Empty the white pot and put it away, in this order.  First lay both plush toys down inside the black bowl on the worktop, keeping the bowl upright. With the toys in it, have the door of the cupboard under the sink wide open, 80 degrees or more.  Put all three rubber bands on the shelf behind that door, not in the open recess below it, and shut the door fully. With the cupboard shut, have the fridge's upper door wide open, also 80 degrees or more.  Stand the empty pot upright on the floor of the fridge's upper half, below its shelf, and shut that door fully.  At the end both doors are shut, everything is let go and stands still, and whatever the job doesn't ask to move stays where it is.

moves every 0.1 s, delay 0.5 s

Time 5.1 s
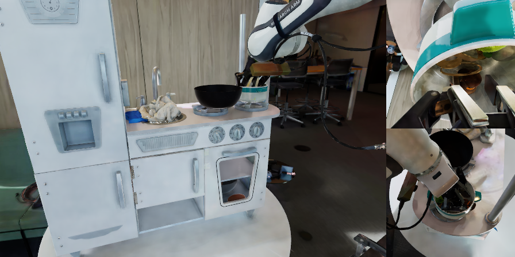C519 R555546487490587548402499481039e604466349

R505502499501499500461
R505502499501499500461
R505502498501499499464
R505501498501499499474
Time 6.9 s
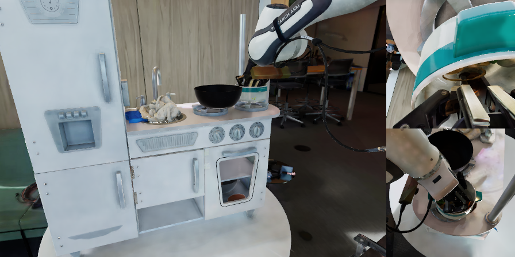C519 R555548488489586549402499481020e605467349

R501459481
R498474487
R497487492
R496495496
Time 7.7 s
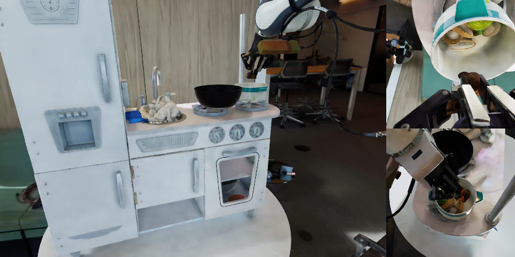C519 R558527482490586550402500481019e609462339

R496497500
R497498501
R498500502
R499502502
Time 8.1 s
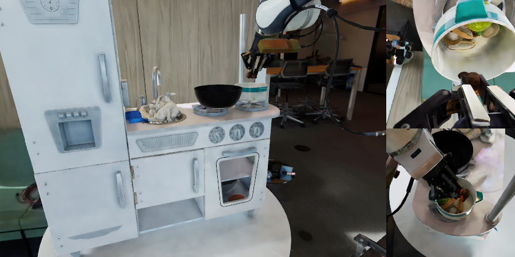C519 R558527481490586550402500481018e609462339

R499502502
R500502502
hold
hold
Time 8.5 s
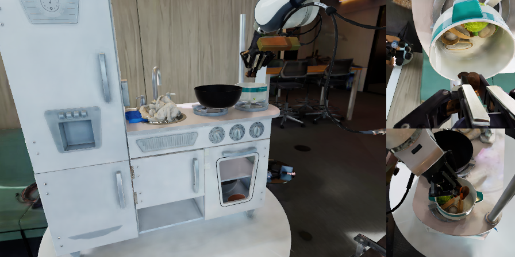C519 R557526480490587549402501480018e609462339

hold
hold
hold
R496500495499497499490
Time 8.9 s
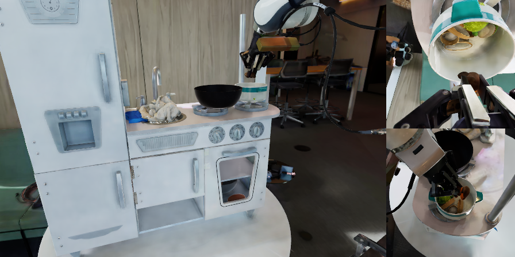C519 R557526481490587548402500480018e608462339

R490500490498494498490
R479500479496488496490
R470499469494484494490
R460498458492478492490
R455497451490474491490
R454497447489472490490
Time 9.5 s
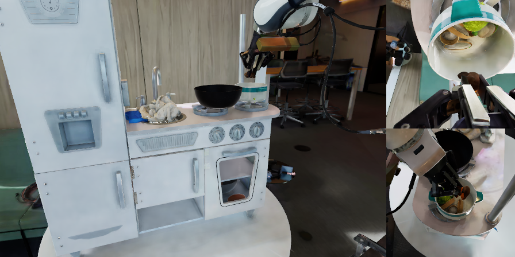C519 R557527481490587548402501478018e608462339

R454497447489472490490
R462507455491476491490
R468518465493479492490
R478532479495486494490
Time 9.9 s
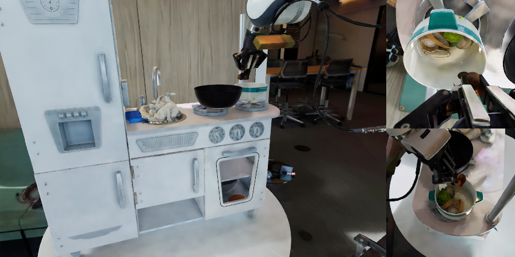C519 R547527473487591540408504461018e607462339

R486543489496491496490
R494543496498495497490
R498539499
R500529501
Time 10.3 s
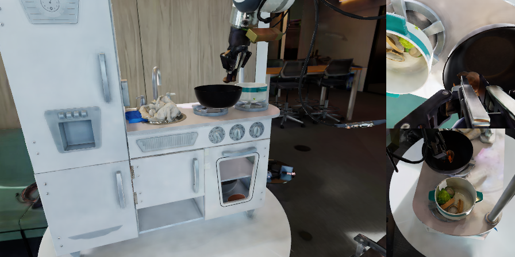C519 R532528457487596526423507437018e605463338

R500522500
R501513499502500501521
R501507499503500501521
R501503499503500501521
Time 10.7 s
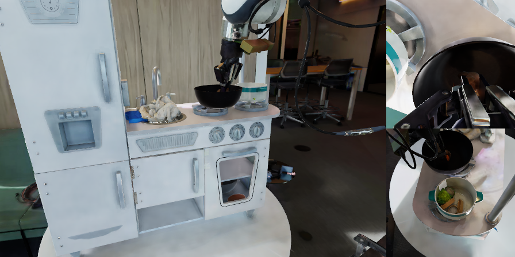C519 R527539453489597520431507428018e602464340

R501502499502501501513
R502501499
R502501499
R502501498
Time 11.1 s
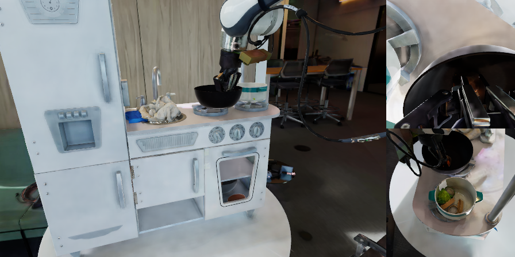C519 R527545453489598519431506428025e601465342

R503500498
R503499497
R503497498
R502497498
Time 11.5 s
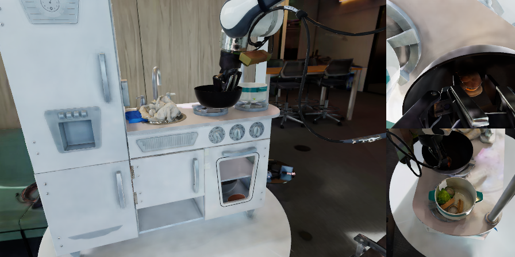C519 R527546453489597520431507428039e601465342

R502498500
R501500500
hold
R500502501
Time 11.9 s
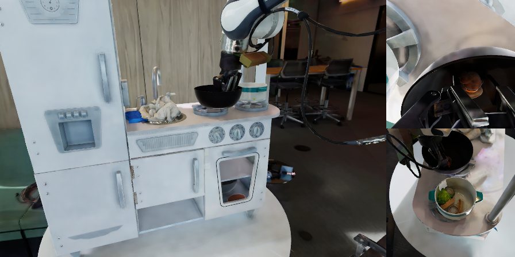C519 R527546453488597520431507428039e601464341

hold
hold
R500493501
R500485501
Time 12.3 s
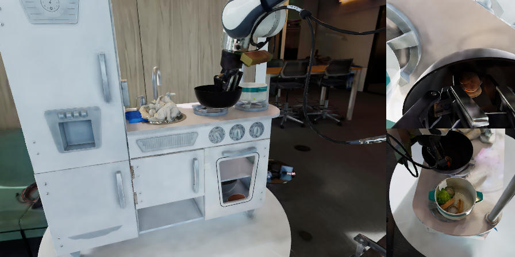C519 R527545453488597521431507428039e602464341

R501470501500498499500
R503457500500497498500
R510451499498492497500
R516451499497487496500
R524464501496478495515
R529478502494472494515
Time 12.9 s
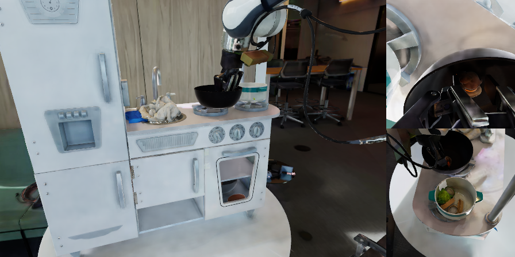C519 R527543453488597522430507429039e602464340

R531492503492467494512
R531499503491465494500
R530502504491465495511
R529503506491464495511
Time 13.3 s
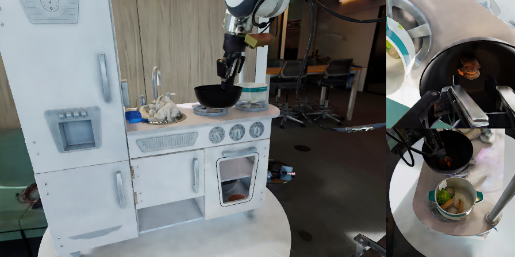C519 R530531453489597521435509424040e604463338

R528503507491464495509
R527502507491464495500
R527502508491464496511
R527501508491464496511
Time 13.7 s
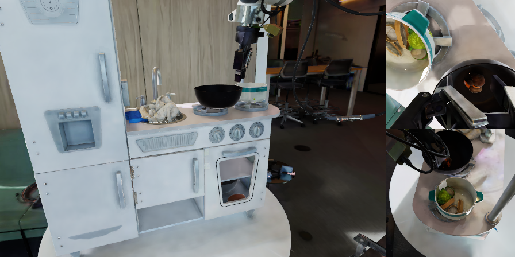C519 R541528453491599513460509409054e605463339

R526501508492466496509
R525501508493468496500
R520500508494474496500
R516500507495479496500
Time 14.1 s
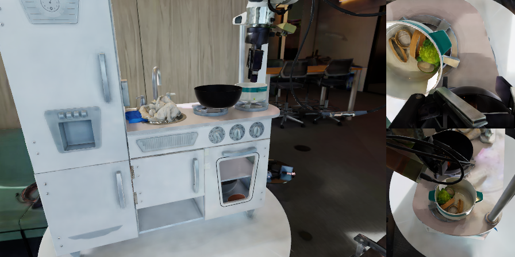C519 R552529454496600504493504400066e606464342

R509499506496486497500
R504498505497490498500
R502498505498493499500
R501498504498495499500
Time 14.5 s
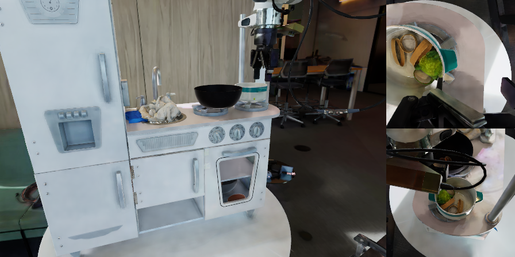C519 R562530455500600497527497404076e606465345

R501498504498496499500
R501498504498496499500
R501498504498497499500
R500499504
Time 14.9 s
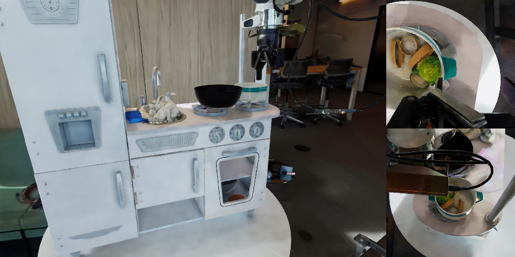C519 R564531455502600495535495406076e606465347

R499500502
R498500501
R498500499
hold
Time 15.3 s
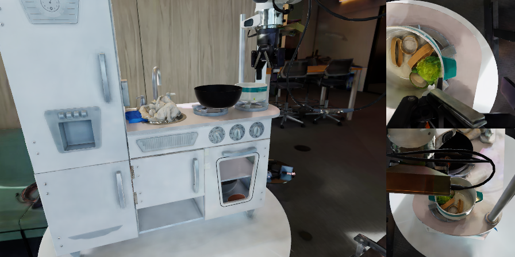C519 R564530456502600494537494408076e606466348

hold
hold
hold
hold
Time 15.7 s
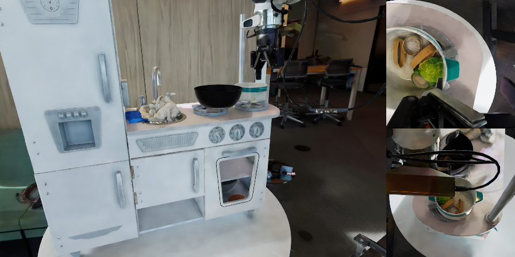C519 R564530457503600493539493408076e605467350

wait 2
R500507500
R501514502500499500500
R501527503500498500500
R500537506
R499539507502497501500
R499537506502498501500
R500528505
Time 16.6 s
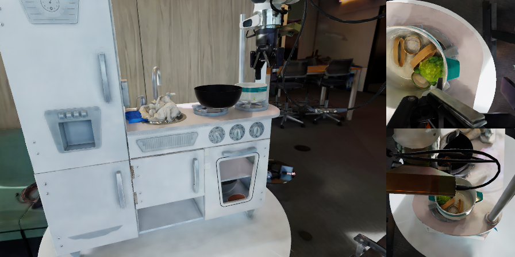C519 R564530457503600493539492408076e605467350

R500521504
R498516505
R497513506502498501500
R494511508502497501500
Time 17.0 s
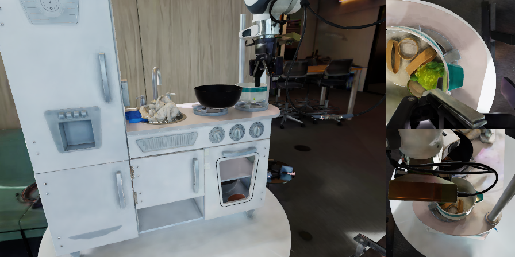C519 R564539457504600492540491409076e605467351

R492509511502495501500
R489508513502494501500
R488506515502494501500
R487505517502494501500
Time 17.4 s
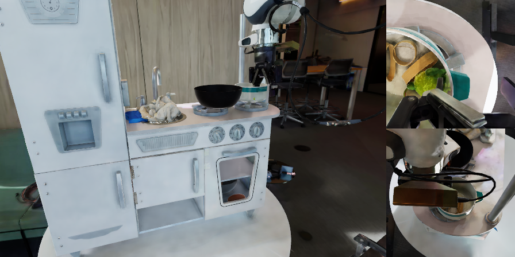C519 R564544457504600492540491409076e604468351

R487504518502494502500
R487504518502494502500
R488504518501495501500
R489504515501496501500
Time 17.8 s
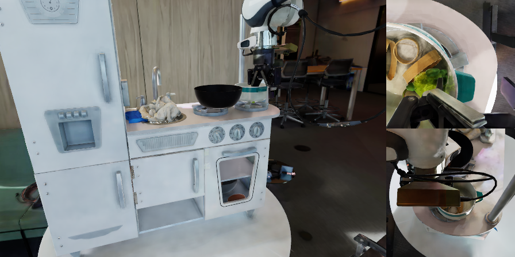C519 R563546458505600492543491410076e604468352

R491504512501497501500
R494497508
R495489506
R496478505
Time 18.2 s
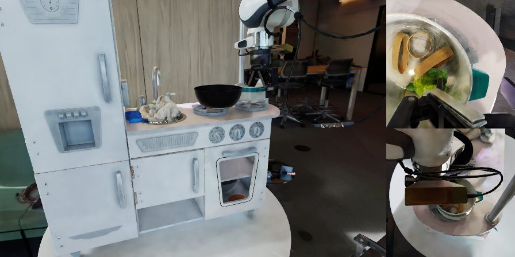C519 R561546461504600493548492413076e603469354

R496469505499500501500
R495467507498502503500
R494468509497504505500
R491479517494509510486
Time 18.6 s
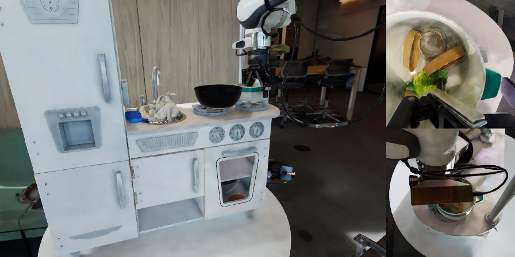C519 R560546463504600494550493413076e602471356

R489489523491515515486
R488497530489519519477
R487500534488522520487
R487499534488521520476
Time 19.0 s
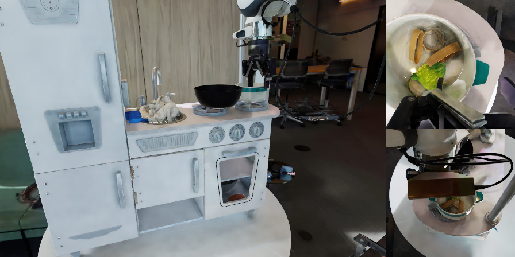C519 R560537463504600494549493413076e602471357

R486497532489520519484
R487496526491516516488
R488495521492514513494
R489495515495509509500
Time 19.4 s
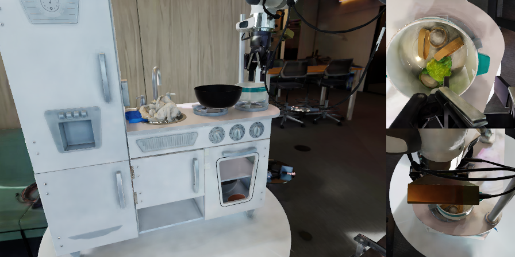C519 R558531467491599487539492408058e602475363

R490496510497506507500
R492496507498504505500
R493496504498503505500
R494496504498503504500
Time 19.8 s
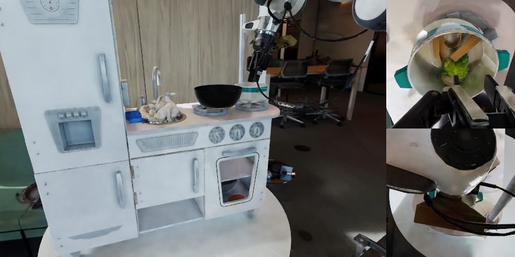C519 R557532474473594481524488404038e604483373

R495497504498503504500
R497498504498503504500
R498500503499502503500
hold
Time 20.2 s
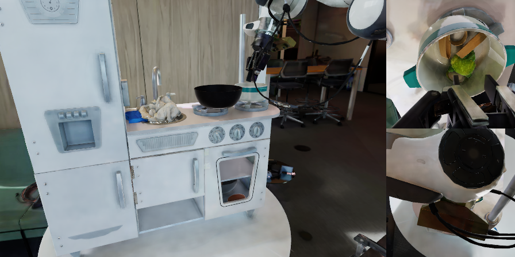C519 R556531476469593480521486403038e605486376

hold
hold
hold
hold
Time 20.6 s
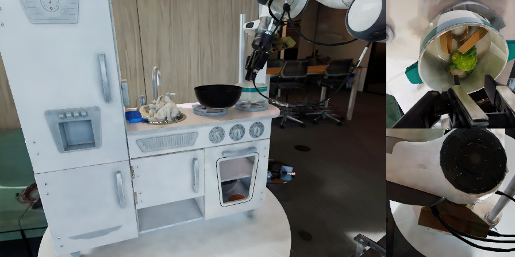C519 R555531477466592480519486403038e605487377

hold
hold
R498507498500499499500
R496514496
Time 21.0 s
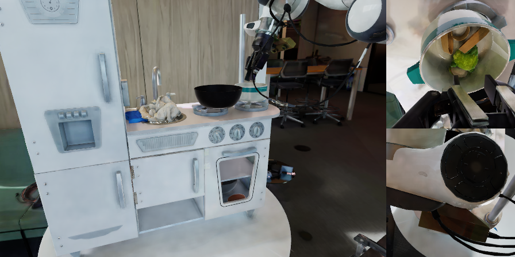C519 R554531477464591479519485403038e605488377

R493523494499497499500
R490531493499497499500
R491532494500496499500
R493530495501496499500
R498524496502497499500
R501519497502497499500
R503515497503497499500
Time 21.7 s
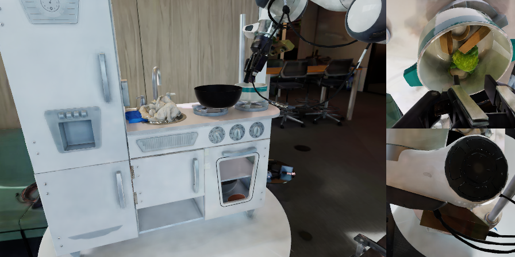C519 R552535476465591477519483403038e605488377

R504512497503497499500
R504510497503497499500
R504509496503497499500
R504509496503497499500
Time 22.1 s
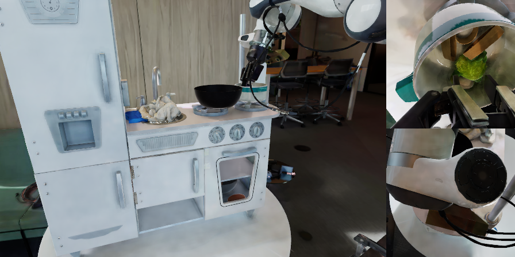C519 R550542475465590476520482404038e604488377

R504510496503497499500
R504509496502497499500
R504508496502497499500
R504507496502497499500
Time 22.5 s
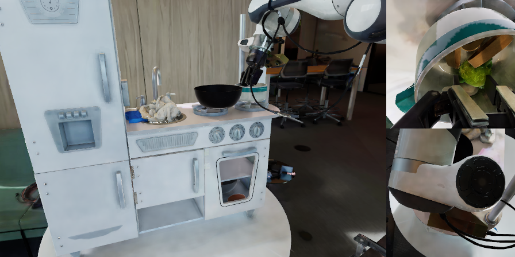C519 R549545476465590476520482404038e604488377

R504506497503497499500
R504506497503497499462
R504506497503497499462
R504505496502498498465
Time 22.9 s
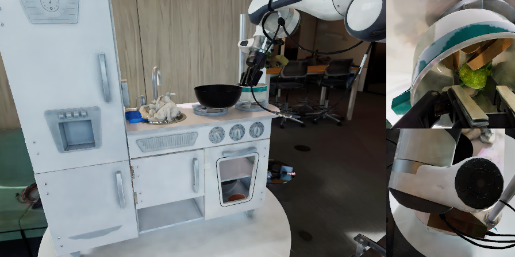C519 R549546475465590476520482404038e604487377

R504505497501499498474
R504505497500499498474
R504505497500499498474
R503505498
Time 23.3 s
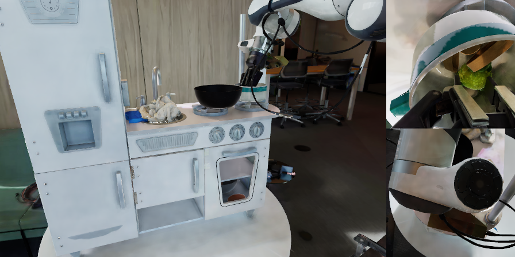C519 R549546475465591476521483404031e604487376

R503505499
R502505499
R502505500
R502497500
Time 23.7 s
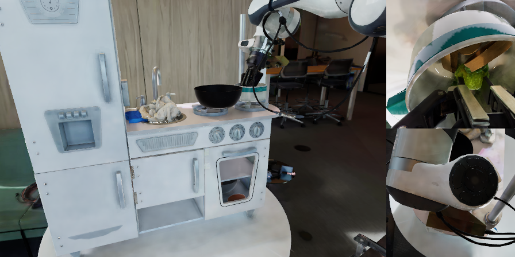C519 R550546475466591478522485404027e604485375

R502490500
R504478502
R506466503500500501490
R509452507502500502490
R511443510504501503490
R512445509504501503490
R510451508503501503490
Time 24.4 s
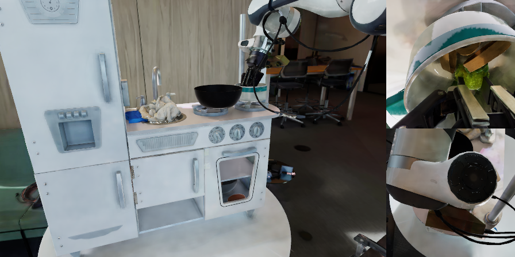C519 R550546474467592478523485404027e604484374

R506465505
R502478504
R500486503
R499489502
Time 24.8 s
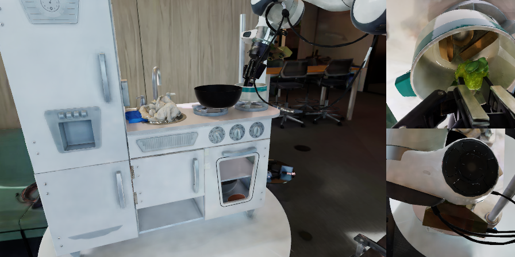C519 R553535476466592481523489403027e605484374

R499490502
R499490502
R498489505
R497488507
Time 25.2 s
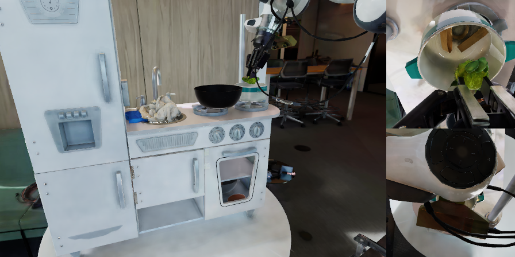C519 R555529477466593483523491403026e606484374

R496486507502502502490
R495486505502501502490
R496489502
R497493501
